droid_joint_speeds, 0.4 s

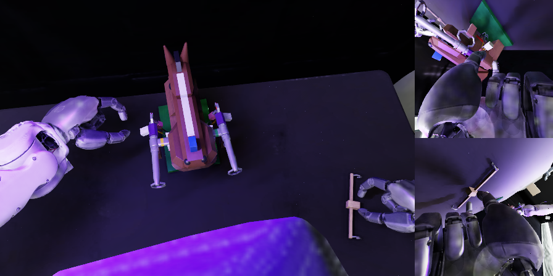R joints 6 -90 36 99 -77 -31 13, 319 -363 35, 17 51 -84, -95 32 0, 26, tips -48 -74 194, -45 -111 199, -27 -77 97, -7 -80 92, 12 -87 82. L joints 85 -54 -15 86 -69 -11 1, 529 145 145, 7 -63 -77, 99 10 0, 26, tips -47 74 189, -45 113 194, -27 81 96, -7 82 90, 12 88 79. Camera 173 13 798, 42 -6 -91, -13 -99 0

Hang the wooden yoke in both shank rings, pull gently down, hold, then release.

[0.00, 0.04, 0.00, -0.05, -0.02, 0.00, 0.02, 0.70, 0.000, 0.000, 0.000, 0.000, 0.000, 0.000, 0.000, 0.000, 0.000, 0.000, 0.000, 0.000, 0.000, 0.000, 0.000, 0.00, 0.00, 0.00, 0.00, 0.00, 0.00, 0.00, 0.70, 0.000, 0.000, 0.000, 0.000, 0.000, 0.000, 0.000, 0.000, 0.000, 0.000, 0.000, 0.000, 0.000, 0.000, 0.000]
